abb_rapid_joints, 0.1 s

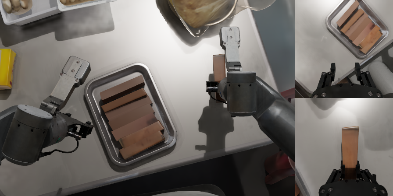R joints 18 35 -40 -97 99 43 -70, 423 -212 69, 34 -5 -94, -13 -99 0, 21. L joints -71 60 85 -125 -132 50 58, 344 142 228, 25 -20 -95, -52 -85 4, 41. Camera 125 20 1210, 25 -4 -97, -14 -99 0
T_ROB_R: MoveAbsJ [17.8,34.7,-40.4,-97.1,99.1,43.2,-69.7], vmax, fine, tool0;
T_ROB_R: g_MoveTo 21.0;
T_ROB_L: MoveAbsJ [-70.9,59.5,85.0,-125.4,-132.1,49.7,58.1], vmax, fine, tool0;
T_ROB_L: g_MoveTo 40.6;

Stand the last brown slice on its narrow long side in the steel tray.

T_ROB_R: MoveAbsJ [16.2,34.7,-39.4,-98.4,98.7,40.5,-67.6], vmax, fine, tool0;
T_ROB_R: g_MoveTo 17.6;
T_ROB_L: MoveAbsJ [-70.0,57.1,84.6,-122.0,-130.8,49.3,54.0], vmax, fine, tool0;
T_ROB_L: g_MoveTo 42.1;
